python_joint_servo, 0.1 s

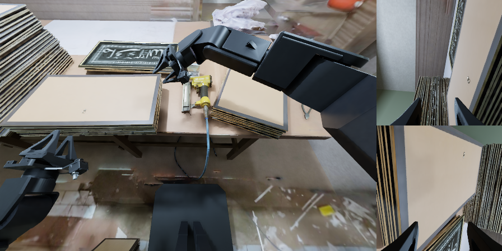R joints -71 12 76 -73 41 29 -48, 592 126 198, -17 83 -53, -4 53 85, 48. L joints -55 -78 -16 122 -55 53 -55, 355 374 179, 100 6 0, 0 -12 -99, 33. Torso joints 0. Base. Camera 217 23 481, 51 0 -86, 1 -100 0
right.servo_j([-1.247, 0.209, 1.334, -1.274, 0.721, 0.499, -0.845])
right.gripper.move(0.048)
left.servo_j([-0.957, -1.364, -0.271, 2.125, -0.968, 0.925, -0.956])
left.gripper.move(0.033)
torso.move(0.000)
base.move(0.000, 0.000, 0.000)

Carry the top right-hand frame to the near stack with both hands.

right.servo_j([-1.276, 0.234, 1.318, -1.309, 0.702, 0.530, -0.851])
left.gripper.move(0.034)
